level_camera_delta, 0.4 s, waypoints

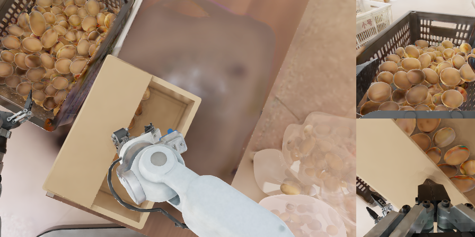R -70 792 -39, -34 93 15, 36 28 -89, 0. L -362 898 106, 16 27 95, 99 0 -17, 101. Camera 1000, 12 99 2, 99 -12 0

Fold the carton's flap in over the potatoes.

R500506499500500500500
